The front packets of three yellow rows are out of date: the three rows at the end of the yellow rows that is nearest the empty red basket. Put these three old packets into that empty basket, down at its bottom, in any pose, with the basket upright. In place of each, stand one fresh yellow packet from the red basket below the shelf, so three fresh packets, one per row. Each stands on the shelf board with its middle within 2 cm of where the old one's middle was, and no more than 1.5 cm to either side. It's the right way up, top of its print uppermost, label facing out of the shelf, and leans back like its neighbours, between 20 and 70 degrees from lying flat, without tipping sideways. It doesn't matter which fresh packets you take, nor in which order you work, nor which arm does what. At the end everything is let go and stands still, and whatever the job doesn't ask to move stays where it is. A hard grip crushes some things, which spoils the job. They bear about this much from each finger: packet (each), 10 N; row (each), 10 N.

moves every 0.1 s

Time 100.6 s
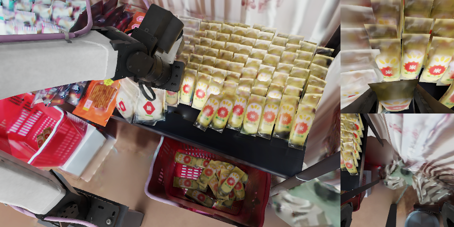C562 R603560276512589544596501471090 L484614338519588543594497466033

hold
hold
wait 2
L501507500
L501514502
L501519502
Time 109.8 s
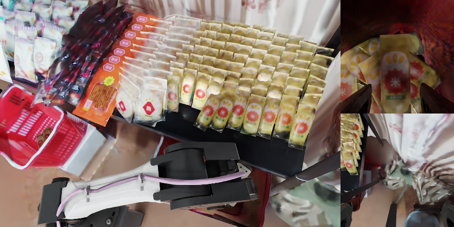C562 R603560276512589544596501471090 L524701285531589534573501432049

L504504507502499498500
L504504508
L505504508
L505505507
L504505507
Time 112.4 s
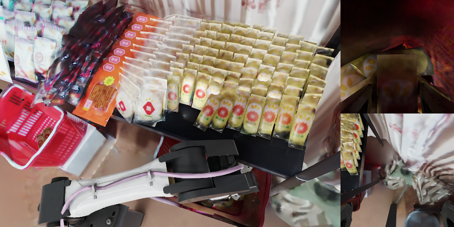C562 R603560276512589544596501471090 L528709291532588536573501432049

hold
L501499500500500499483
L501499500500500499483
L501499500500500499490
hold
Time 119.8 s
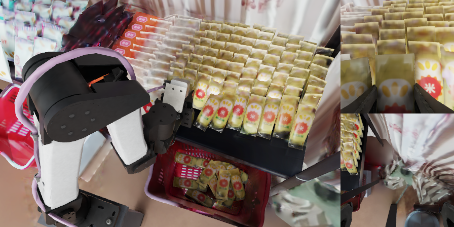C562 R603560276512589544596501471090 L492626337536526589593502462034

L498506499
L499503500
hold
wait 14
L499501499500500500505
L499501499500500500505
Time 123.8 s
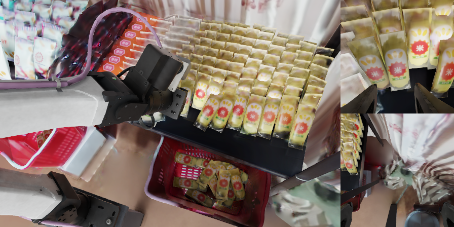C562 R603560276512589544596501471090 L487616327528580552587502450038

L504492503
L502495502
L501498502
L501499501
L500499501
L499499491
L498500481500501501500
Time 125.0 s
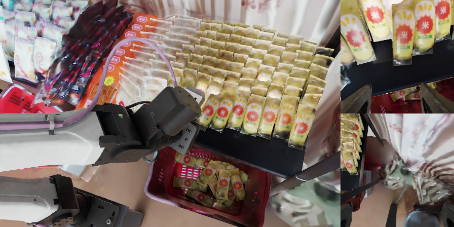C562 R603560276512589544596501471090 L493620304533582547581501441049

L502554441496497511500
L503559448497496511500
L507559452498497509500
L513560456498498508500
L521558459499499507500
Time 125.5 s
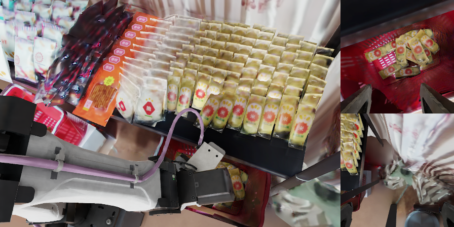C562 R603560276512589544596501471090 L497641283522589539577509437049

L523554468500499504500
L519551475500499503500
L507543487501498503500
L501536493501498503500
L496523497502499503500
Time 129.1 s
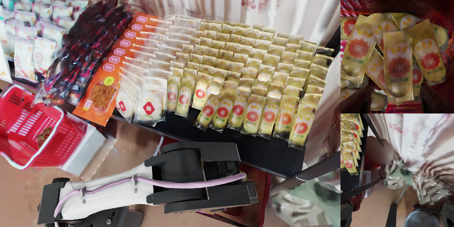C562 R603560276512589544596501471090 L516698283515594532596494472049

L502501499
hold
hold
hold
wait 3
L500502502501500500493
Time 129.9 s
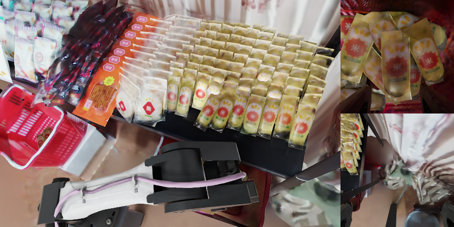C562 R603560276512589544596501471090 L516699282515594531596494472048

L501505503501499500493
L501505504
L502506505
L502505506502498500500
L502505505
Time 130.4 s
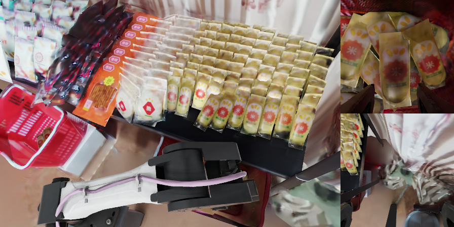C562 R603560276512589544596501471090 L517701283515594531596493473043

L501505506
L500506507
L499505507502498500500
L499505507
L499506506
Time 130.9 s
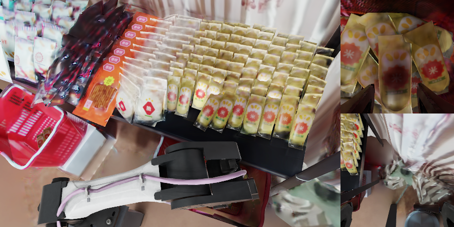C562 R603560276512589544596501471090 L517704284514594531596494474043

L502505506
L503505506
L502505507
L502504506
L501505507
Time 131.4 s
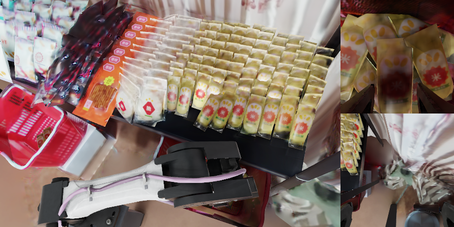C562 R603560276512589544596501471090 L518707286514594531597493475043

L501505507
L502505506
L502505506
L502506506
L502505506
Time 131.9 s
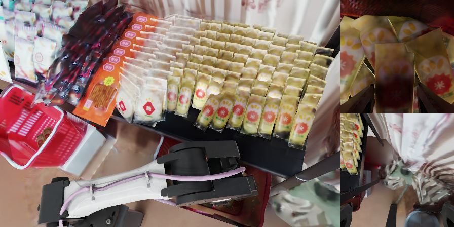C562 R603560276512589544596501471090 L519709287514594531597493476043

L501505506
L501506506
L502504505
L502504505
L502504505
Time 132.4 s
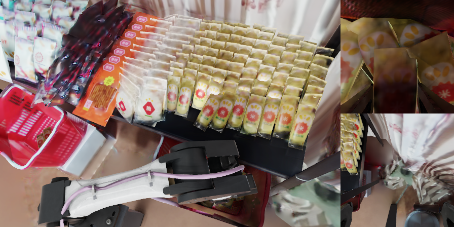C562 R603560276512589544596501471090 L519712288514594532597493476043

L501503504
L500502504
L500500503
L501499502
L501499502
L501499502
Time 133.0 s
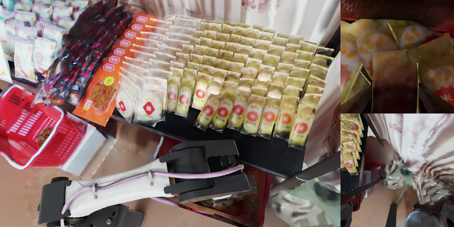C562 R603560276512589544596501471090 L519712289514594532597493476043

L501500502
L501500502
hold
hold
hold
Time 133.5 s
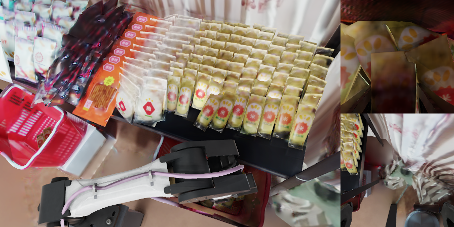C562 R603560276512589544596501471090 L519712289515594532597493475043

L499500501501500500489
L499500501501500500489
L499500500500500500494
hold
hold
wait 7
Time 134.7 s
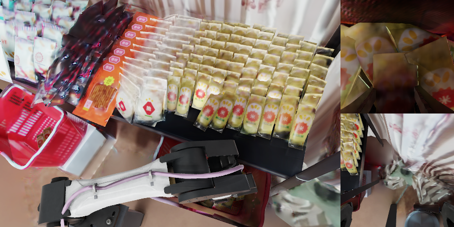C562 R603560276512589544596501471090 L520712289515593533597493475034

L497491496
L495483492
L486470491503500500500
L485457492505501499500
L489448497509501494500
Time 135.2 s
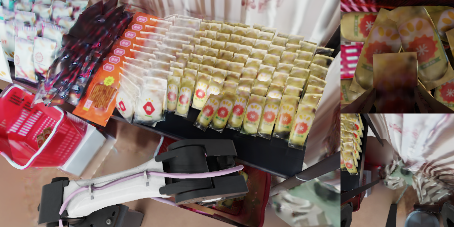C562 R603560276512589544596501471090 L506707287508594534597501474034

L496444503511501490500
L492443507513502489500
L486442509514502489500
L485441509516503489500
L489439509517503489500
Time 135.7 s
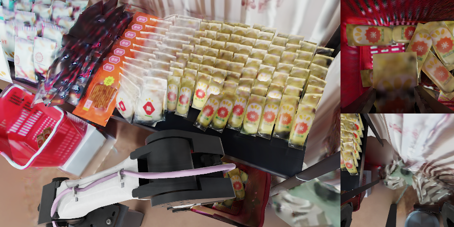C562 R603560276512589544596501471090 L491691288510589544596503473034

L495437507517503488500
L499434505517503487500
L502429502517503487500
L500427500518503489500
L503424499517502489500
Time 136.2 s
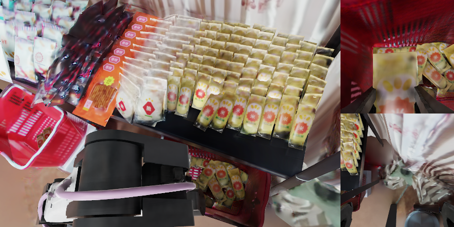C562 R603560276512589544596501471090 L483667288520579558594501467034

L502424498517500491500
L503424502516500492500
L501425506516500495500
L499429519515501498500
L500433530514503500500
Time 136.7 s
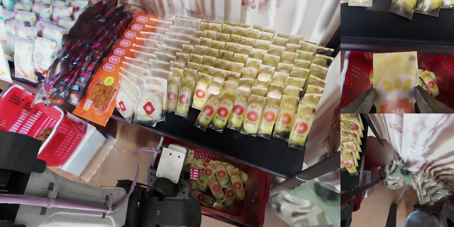C562 R603560276512589544596501471090 L488637288533564570593492464034

L504444546513506502500
L509452557512509502500
L520462564513514500500
L533465564514520496500
L543471560515523492500
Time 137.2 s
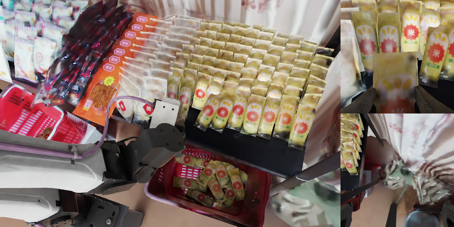C562 R603560276512589544596501471090 L485623315532555577593500462034

L549474554516524489500
L553474542515522487500
L552471533514518485500
L542468519512513485500
L531469510509509487500
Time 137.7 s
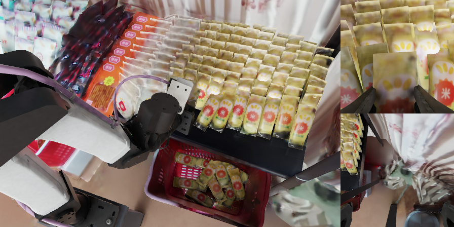C562 R603560276512589544596501471090 L495625329545548575585501448034

L523471505507506489500
L518475505506505491500
L517476505505504491500
L516477505505504491500
L514479504504503492500
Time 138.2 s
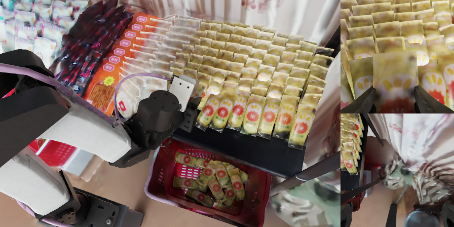C562 R603560276512589544596501471090 L498621329550543575583498445034

L509484503503501495500
L505490502502501497500
L502493501
L501497500
hold
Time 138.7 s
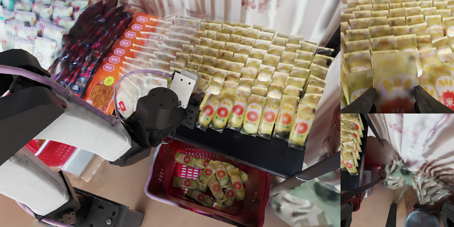C562 R603560276512589544596501471090 L500618330553539575583496444034

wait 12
L499507499499501499500
L499514499499502498500
L500519499
L499526497
L499523496
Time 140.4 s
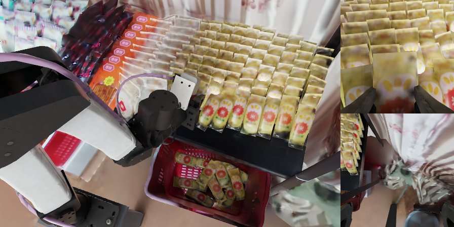C562 R603560276512589544596501471090 L500622331554539574582495443034

L499518497
L499514498
L498514497
L498511497
L497509497
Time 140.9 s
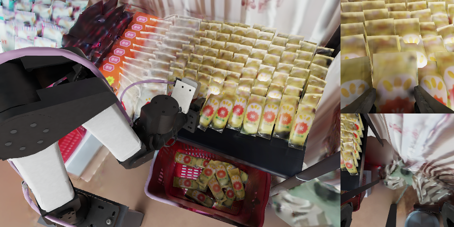C562 R603560276512589544596501471090 L500626331555538574582495443034

L497508497
L497508497
L496510496
L496511496
L496509496
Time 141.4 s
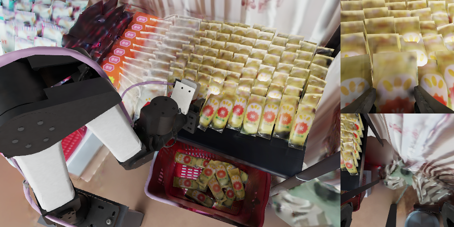C562 R603560276512589544596501471090 L500627330555538574582495442034

L498505498
hold
hold
hold
hold
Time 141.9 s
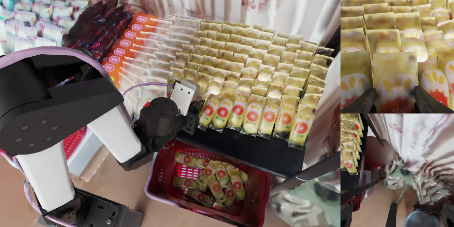C562 R603560276512589544596501471090 L500627330555539574581495442034

L500501500499500500505
L500501500499500500505
hold
hold
hold
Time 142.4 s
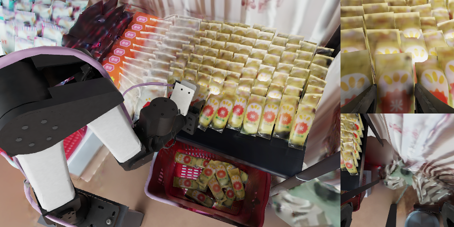C562 R603560276512589544596501471090 L500628330555539574581494442038

hold
L496496494
L492491488
L486478482493499507500
L485465480487499511500
L484456478479498518500
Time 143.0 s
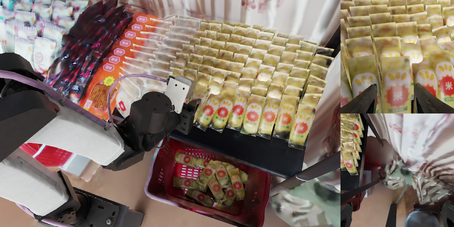C562 R603560276512589544596501471090 L497616327554543572582493443038

L478467474471497527500
L472491470466498533500
L466503465464499536500
L467506467471499529500
L473506473480499520500
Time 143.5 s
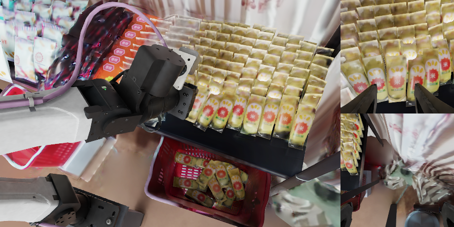C562 R603560276512589544596501471090 L495604324542568560584497445038

L478512478487500514500
L484512484492500509500
L493503491496500504500
L498498495
L500496496
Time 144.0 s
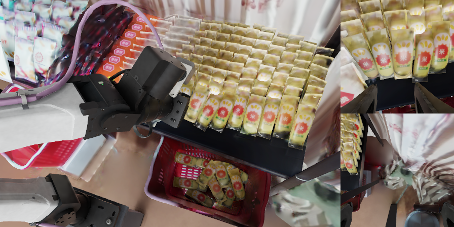C562 R603560276512589544596501471090 L489609319532580551584501446038

L501494498
L502493500
L503493501
L503494501
L502497501
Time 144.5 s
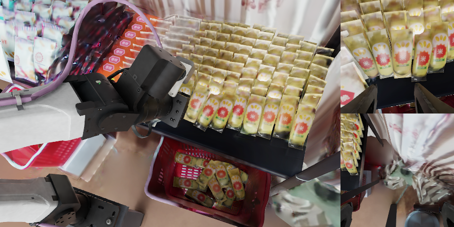C562 R603560276512589544596501471090 L489608318532580551584501446038

hold
hold
hold
hold
hold
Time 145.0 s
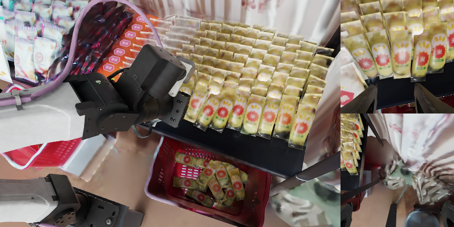C562 R603560276512589544596501471090 L489607318532579551584501446038

hold
hold
hold
hold
hold
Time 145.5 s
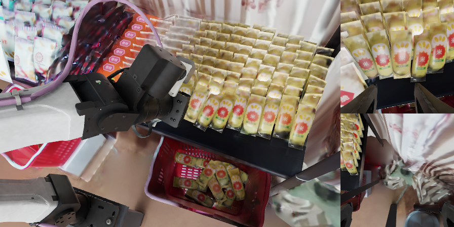C562 R603560276512589544596501471090 L489607318532579551584501446038

hold
hold
hold
hold
hold
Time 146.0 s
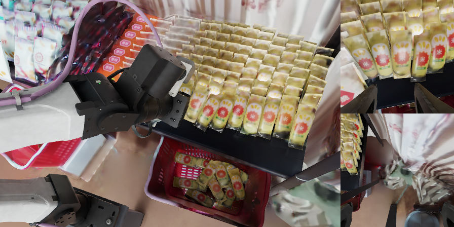C562 R603560276512589544596501471090 L489607318532579551584501446038

done
